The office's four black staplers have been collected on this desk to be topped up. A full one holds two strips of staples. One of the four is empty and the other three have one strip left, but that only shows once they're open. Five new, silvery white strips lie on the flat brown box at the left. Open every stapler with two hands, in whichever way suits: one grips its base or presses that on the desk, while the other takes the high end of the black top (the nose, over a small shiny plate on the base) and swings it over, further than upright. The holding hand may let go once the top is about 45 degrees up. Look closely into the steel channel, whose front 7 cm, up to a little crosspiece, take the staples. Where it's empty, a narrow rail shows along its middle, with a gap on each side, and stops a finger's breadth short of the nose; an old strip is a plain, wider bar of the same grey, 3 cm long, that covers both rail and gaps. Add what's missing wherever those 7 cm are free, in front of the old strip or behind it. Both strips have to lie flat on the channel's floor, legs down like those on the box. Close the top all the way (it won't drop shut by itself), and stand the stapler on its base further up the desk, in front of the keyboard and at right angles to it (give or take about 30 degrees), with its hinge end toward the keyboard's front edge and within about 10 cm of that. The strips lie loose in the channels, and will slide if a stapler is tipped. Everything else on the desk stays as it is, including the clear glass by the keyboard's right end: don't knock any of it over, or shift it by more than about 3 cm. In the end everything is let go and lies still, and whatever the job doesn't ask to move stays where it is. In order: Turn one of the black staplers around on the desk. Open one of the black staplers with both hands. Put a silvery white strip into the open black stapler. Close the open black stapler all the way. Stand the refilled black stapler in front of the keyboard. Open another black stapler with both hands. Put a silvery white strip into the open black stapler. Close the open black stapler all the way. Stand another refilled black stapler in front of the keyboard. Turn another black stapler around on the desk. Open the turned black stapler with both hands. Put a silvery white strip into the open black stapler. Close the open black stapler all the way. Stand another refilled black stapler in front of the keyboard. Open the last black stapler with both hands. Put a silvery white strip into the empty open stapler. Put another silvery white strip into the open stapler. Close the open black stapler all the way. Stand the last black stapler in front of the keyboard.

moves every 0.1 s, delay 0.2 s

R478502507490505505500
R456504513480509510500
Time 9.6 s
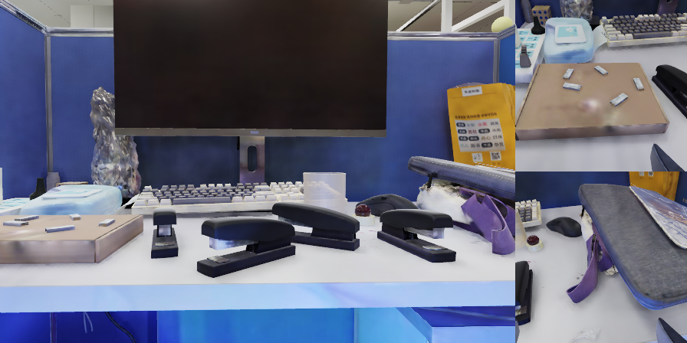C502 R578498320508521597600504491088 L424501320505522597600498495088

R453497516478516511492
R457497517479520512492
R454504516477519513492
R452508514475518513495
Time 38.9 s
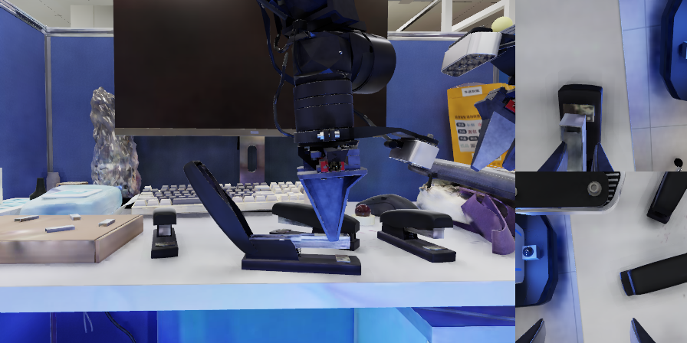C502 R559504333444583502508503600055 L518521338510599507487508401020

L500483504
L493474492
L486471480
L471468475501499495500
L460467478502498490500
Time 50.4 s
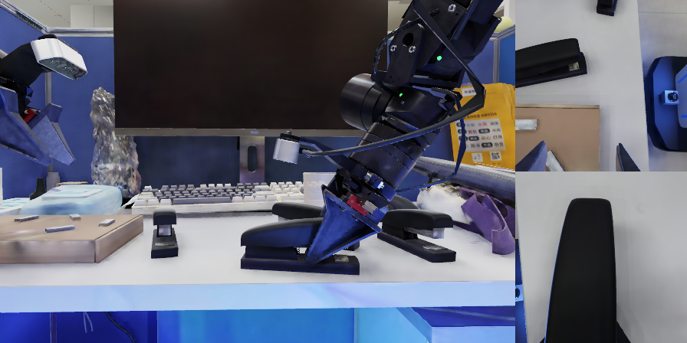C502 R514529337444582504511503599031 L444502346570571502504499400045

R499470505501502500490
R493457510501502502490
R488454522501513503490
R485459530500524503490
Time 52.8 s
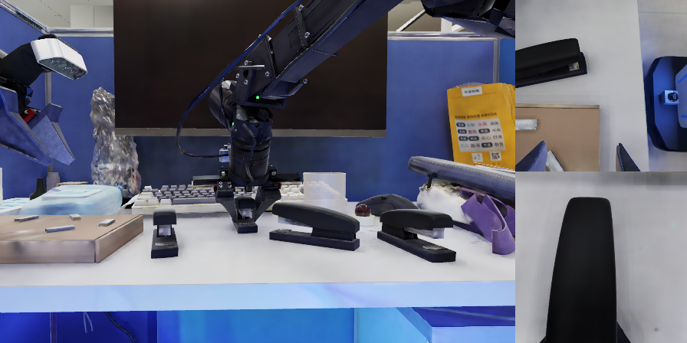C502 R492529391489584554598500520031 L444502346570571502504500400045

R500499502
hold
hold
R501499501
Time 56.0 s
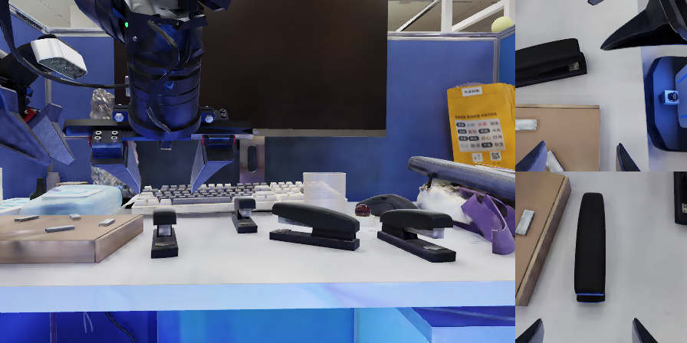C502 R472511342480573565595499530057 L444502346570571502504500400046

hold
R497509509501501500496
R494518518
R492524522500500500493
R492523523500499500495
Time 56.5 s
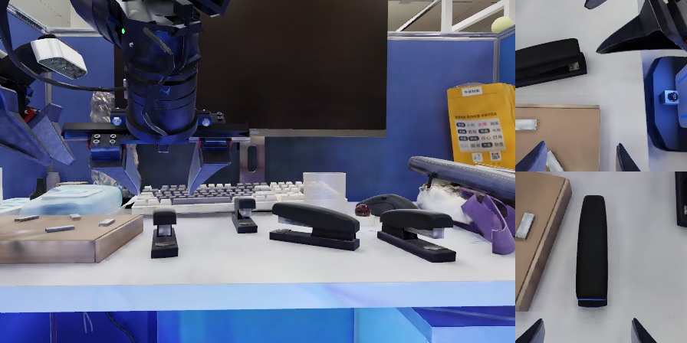C502 R471515345481573566596499529054 L444502346570571502504500400046

R491515516500498501494
R493509509
R494502503500498501487
R496500501500498501489
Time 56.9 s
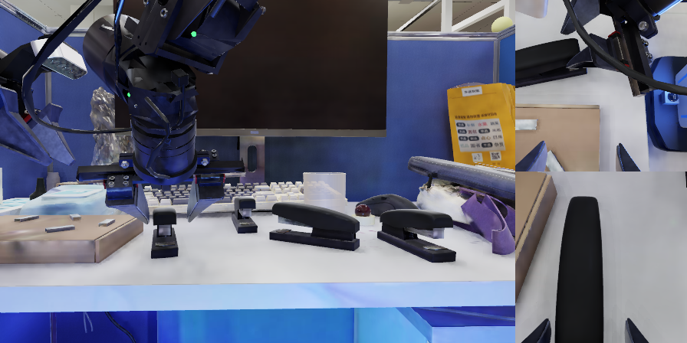C502 R470522352482573566596498528047 L444502346570571502504500400046

R497499500500499501494
R497500500
R498500499
R498500499
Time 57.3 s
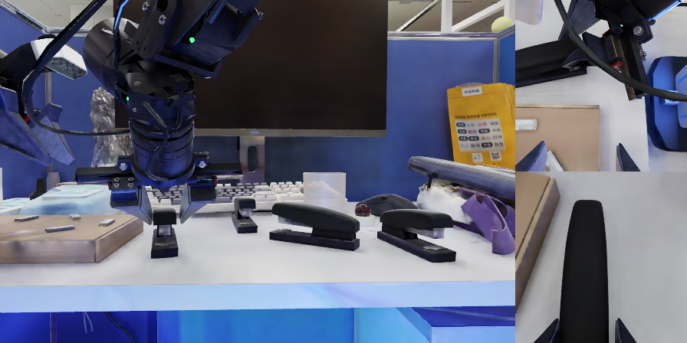C502 R470522353482572566596498529036 L444502346570571502504500400046

R498500499500499500464
R499500499500499500464
R499500499500499500474
R499500500500499500474
R499500500500500500474
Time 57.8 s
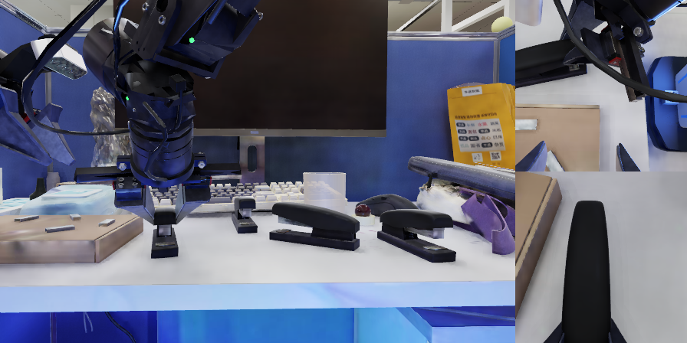C502 R469522353481572566596498529027 L444502346570571502504500400046

R500500499500499500490
R502500499
R505500498500496500490
R508500497499494500490
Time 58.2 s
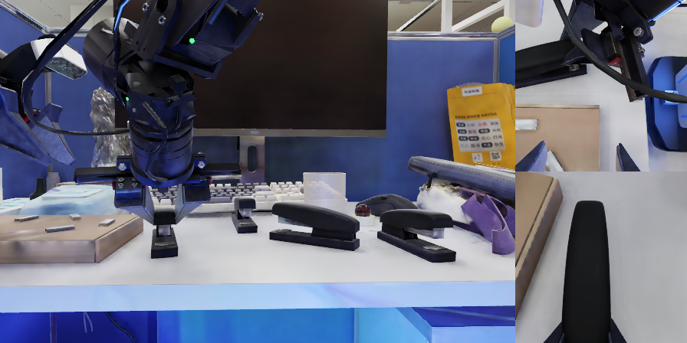C502 R469522353480572566595498530027 L444502346570571502504500400046

R512500497499492499490
R515500497500491499490
R518500496500489499490
R519500496500488499490
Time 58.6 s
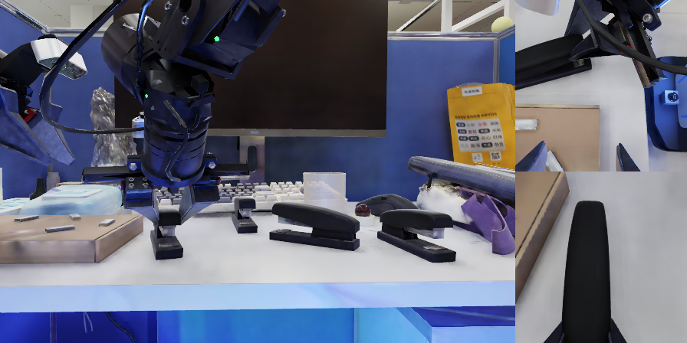C502 R472522351473572564592500540027 L444502346570571502504500400046

R521500495500487499490
R522501495500485499490
R524501494500484499490
R525501494500483499490
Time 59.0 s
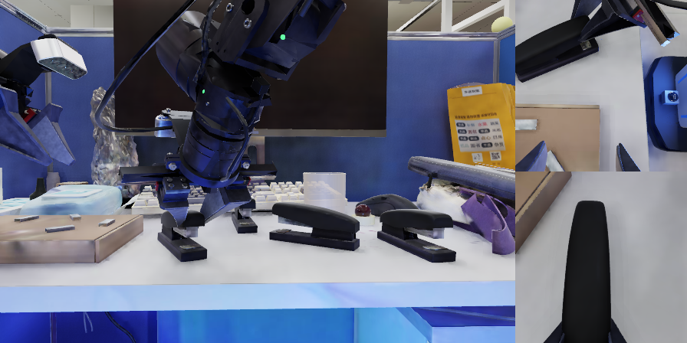C502 R480522348462572558584500554027 L444502346570571502504500400046

R526501493500482498490
R526501492500481498490
R526501492500481499490
R526501491500481499490
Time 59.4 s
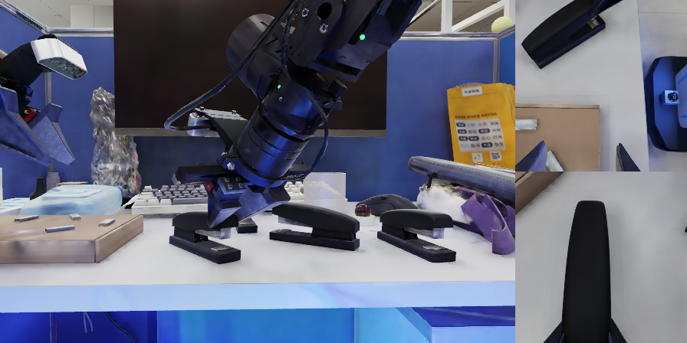C502 R490522346451573548570500571027 L444502346570571502504500400046

R526502491500481499490
R525502490500481499490
R524502490500482499490 L512502502500502500500
R523502489499482499490 L524504503500504500500
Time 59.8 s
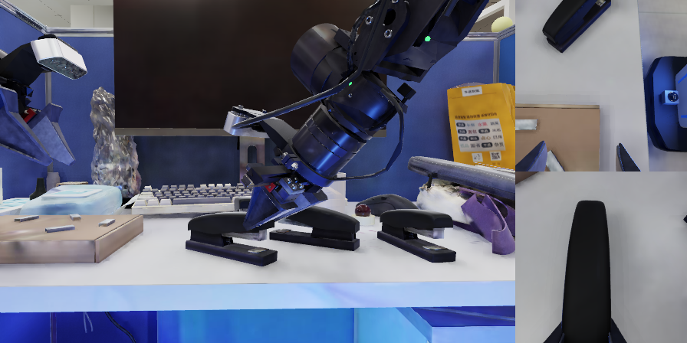C502 R500522344441572536552501585027 L444502346570571502504500400046

R521502489499483499490 L541509506500507500500
R519502489499485499490 L550513508499507500500
R517502490498487499490 L555517508499508500500
R516501491498488499490 L555518508500507500500
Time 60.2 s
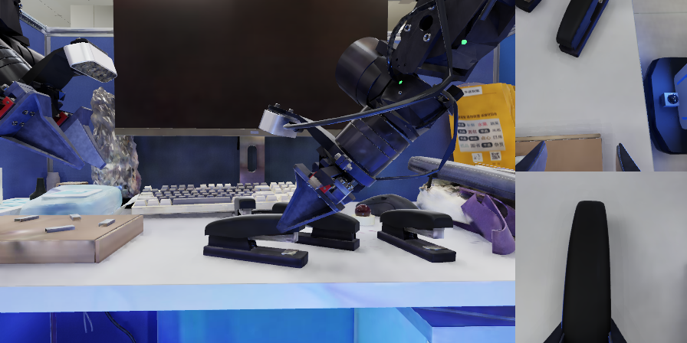C502 R509522342435572523534500594027 L458504347571571496495500400046

R513502492498490500490 L553522506500507500500
R510502492498491500490 L552524505500507501500
R506501493498494501490 L539524503500506501500
R504501494498496501490 L528522501501504501500
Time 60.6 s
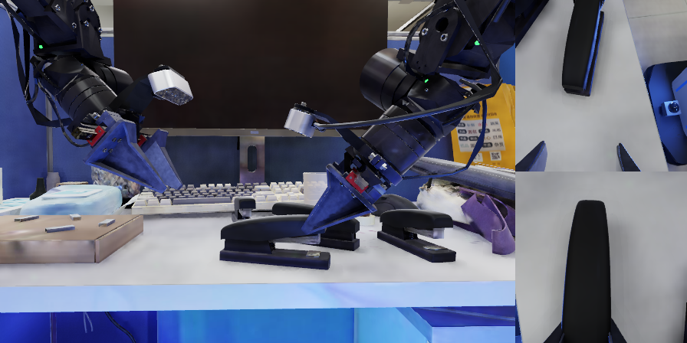C502 R514522340433573515522500598027 L480512348570570487483499401046

R502501495498497501490 L512513502
R501501496497498501490 L503507503
R500501496497499501490 L499504502
R500501496 L499504501
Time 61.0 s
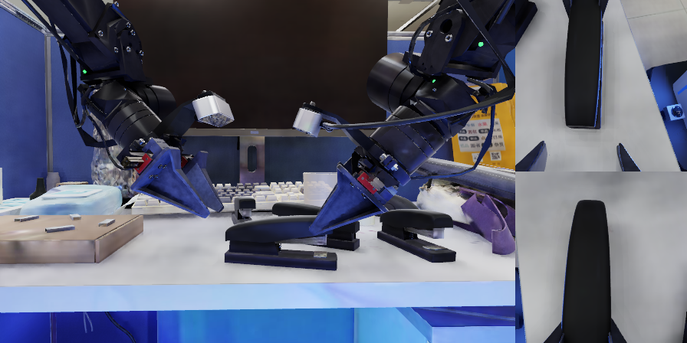C502 R515522340433573513519500598027 L487516348570570485479500402046

R500501496 L499504501
R500501496 L499504501
R500501497 L499504500
R499501497 L500502500
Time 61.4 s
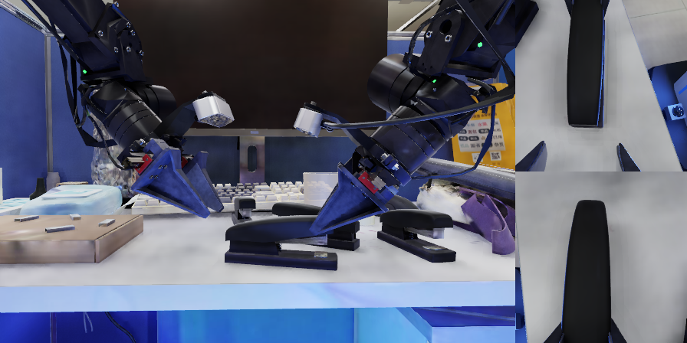C502 R515522339432573513519500598027 L487516348569570486479500402046

R499501498
hold
hold
hold
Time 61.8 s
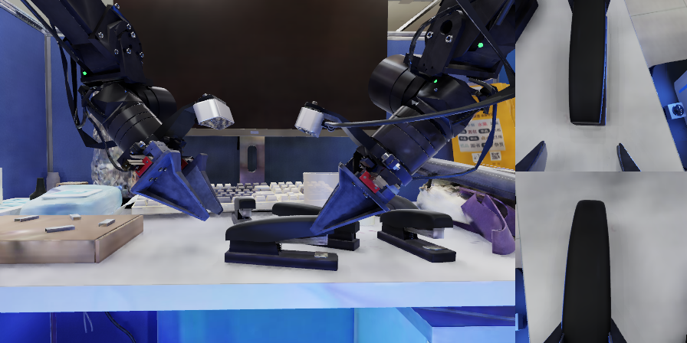C502 R515522339432572512518501598027 L486517348569571486480500402046

hold
L508508498
L517517497499500501500
L522522495
L521522496
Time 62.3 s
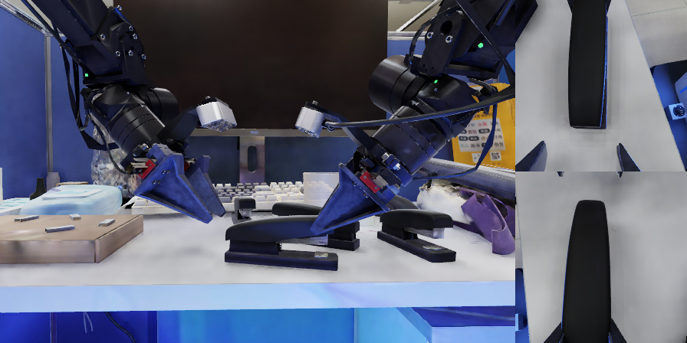C502 R515522339432572512518501598027 L489520348569571485479499402046

L514515499
L509509500
L504503501500499500494
L502501501500499500494
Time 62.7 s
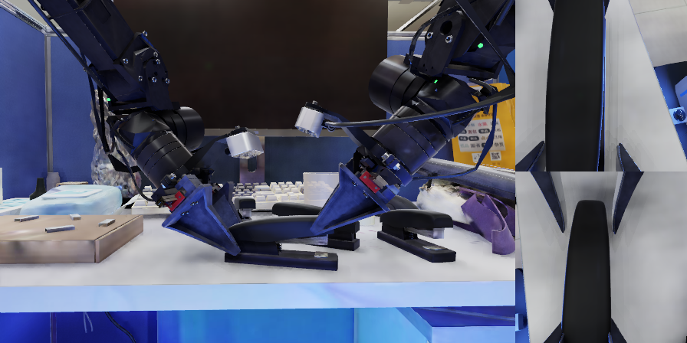C502 R515522339432572512518501598027 L496526346568571485479499402046

L500501500
hold
hold
hold
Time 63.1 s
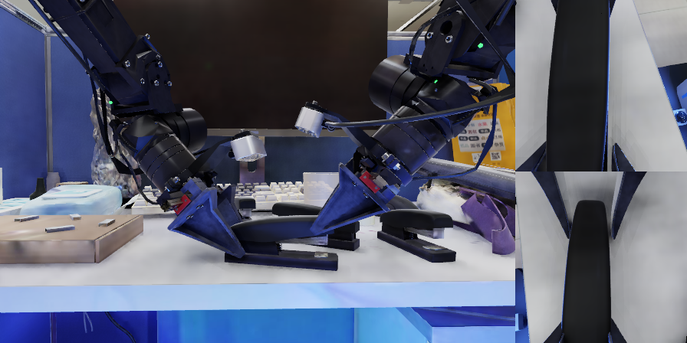C502 R515522339432572512518501598027 L496527346568571485480498402040

L500499500500500500475
L500499500500500500475
L500499501501500500486
L500499501501500500486
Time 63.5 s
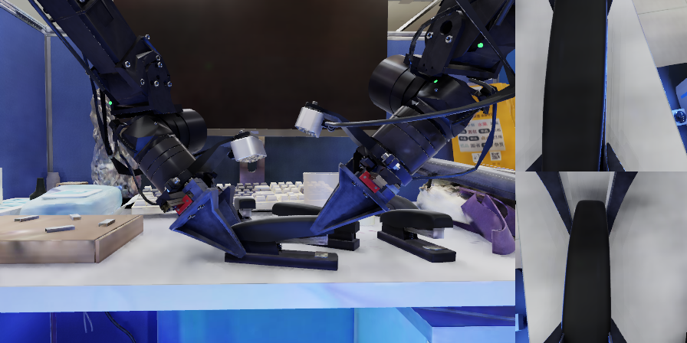C502 R515522339432572512519501598027 L496527346568572485480498402031

L500499501500500500486
R499497500501500502506
R498493500501500504500
R494486501502500509500
R490479502503500514500
R485471504504499519500
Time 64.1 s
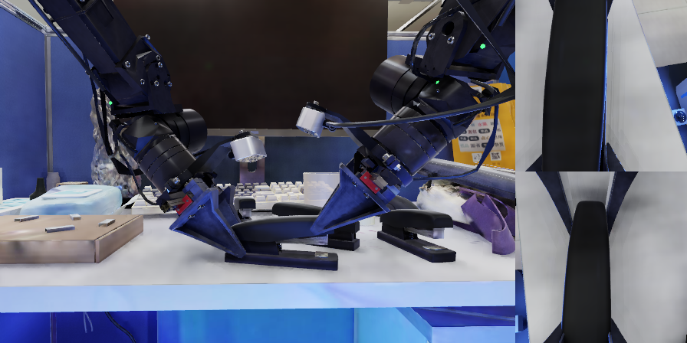C502 R515522339431571512519502598027 L496527346568572484480498402031

R479463506506499523500 L500499503
R473458507507498526500 L500500503
R469455507508496528500 L502500501
R467456505508495528500 L504499499
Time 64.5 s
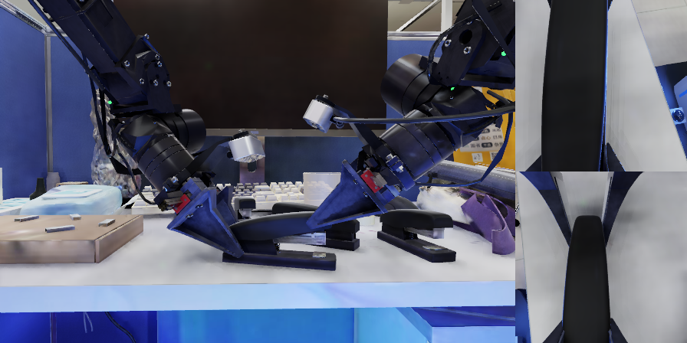C502 R513518340422560518523502597028 L495527346567572485481497402031

R467459504508494526500 L506498497
R471467502506495521500 L507498496500502498490
R477475501505496516500 L507498496500502498490
R486482500503497510500 L506498496500502498490
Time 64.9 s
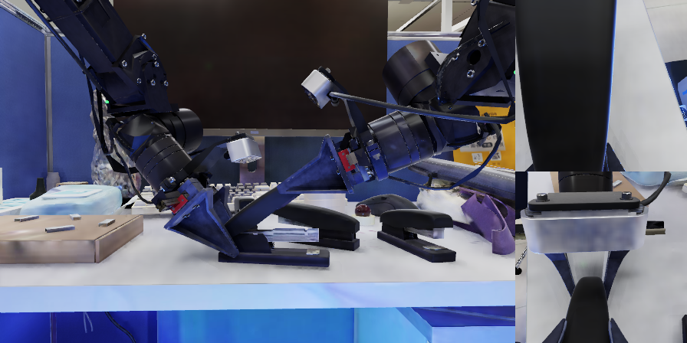C502 R503509343409536520521501598028 L494527347567573486482498402031

R492487499502498506500 L505498496499502497490
R495490499502499504500 L504498497499501497490
R495491499502499503500 L503498497
R495491499502498503500 L503498498
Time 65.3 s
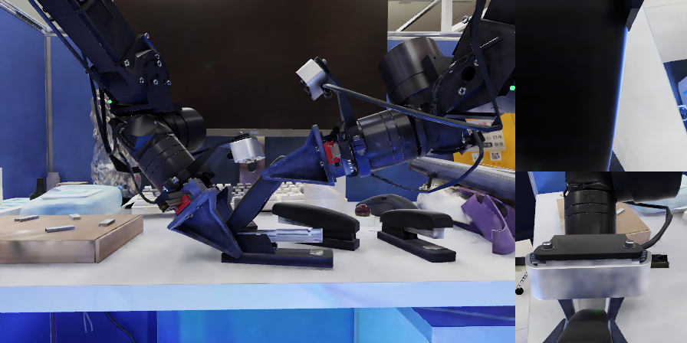C502 R501507343406529519521501598028 L495527347567573486481499402031

R496491500502498502500 L502498498
R496492500502498502500 L501498498
R497494499 L501499499
R499495500
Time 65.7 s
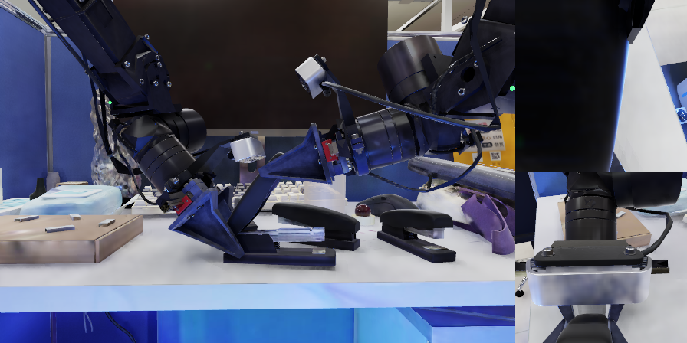C502 R500506343406528519520501598027 L496527346568572485481498402031

R500497500
R500498500 L498500501
L498500501
L498501501
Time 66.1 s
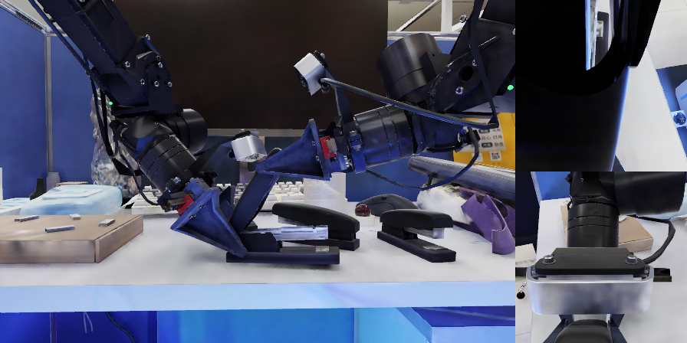C502 R499505343405527518519501598027 L496527346569571485480498402031

L498501501
L498500501
R500499501501500500490 L498500501501500501516
L498501501500500501516
L497501501500499502511
R502500504 L496502500499499503500
R502500504 L496503500499499503500
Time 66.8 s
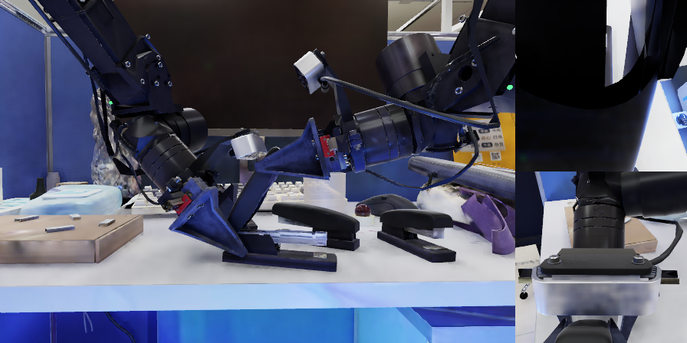C502 R499505342405527516517501599027 L497526346570570485479500402045

R502500503 L496503500
R501500503 L497502501
R498499503499501495490 L490493502
R494498503498501491490 L483484504
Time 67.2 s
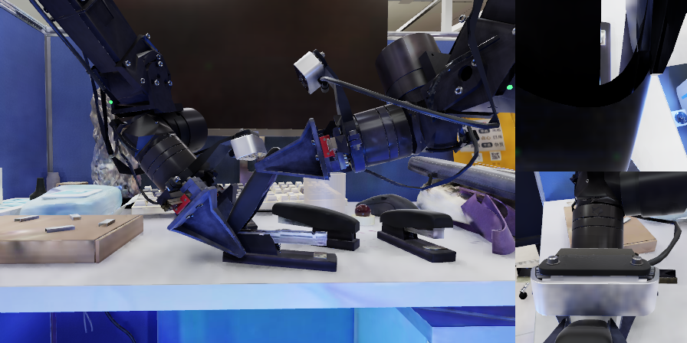C502 R499505342405527517518501598027 L496527346568571485480499402045

R489498502496501483490 L472472506
R486500500495500478490 L466465507
R486503499494500475490 L461469505498493506500
R487506499493500474490 L459476503496485511500
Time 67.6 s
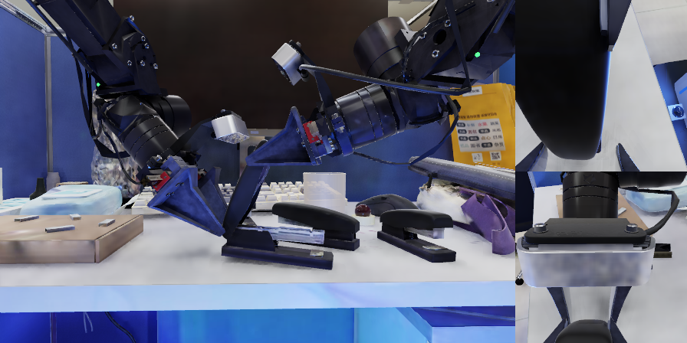C502 R495503345412544517519500598027 L487518349568572486481499402045

R487509499492500474490 L457485502494479517500
R488512499492501473490 L455492502493475520500
R489513498492501473490 L454498502492473521494
R489513498492501474490 L454499503493473521494
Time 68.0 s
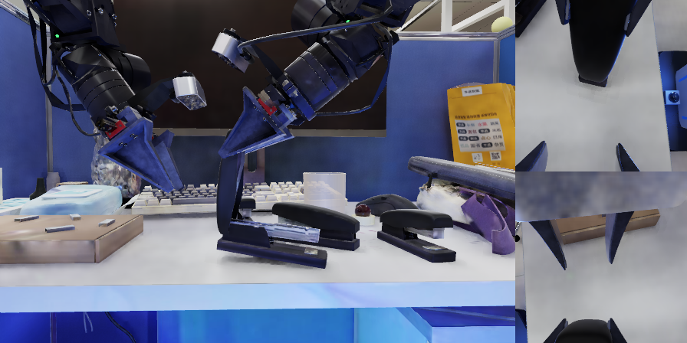C502 R489502346430570514519500598027 L470509351555583498505494400045

R491515498492500474490 L453502503493473521491
R492516497492500473490 L452502503493472522494
R496514496493501477490 L453505503494472522492
R500513494493501481490 L453507503494472521494
